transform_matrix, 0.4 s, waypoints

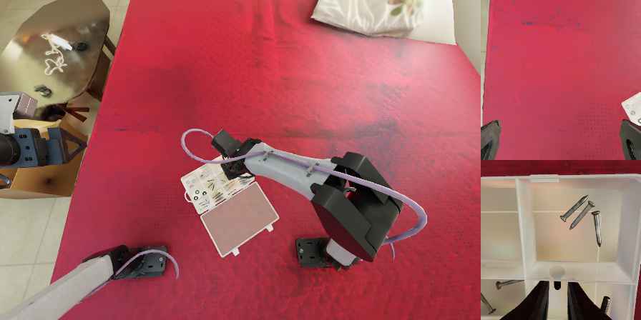R 291 -19 17, 15 15 -98, 46 -88 -6, 14. L 277 360 302, 46 1 -89, 2 -100 0, 90. Camera 108 -32 633, 34 -2 -94, -5 -100 0
right matrix: 0.874 0.462 0.152 0.291 0.441 -0.885 0.150 -0.019 0.204 -0.064 -0.977 0.017; gripper: 0.014
left matrix: 0.887 0.023 0.461 0.277 0.020 -1.000 0.013 0.360 0.461 -0.003 -0.887 0.302; gripper: 0.090

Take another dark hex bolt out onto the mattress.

right matrix: 0.875 0.460 0.149 0.291 0.442 -0.886 0.139 -0.020 0.196 -0.056 -0.979 0.016; gripper: 0.000
left matrix: 0.887 0.024 0.461 0.277 0.020 -1.000 0.013 0.360 0.461 -0.002 -0.888 0.302
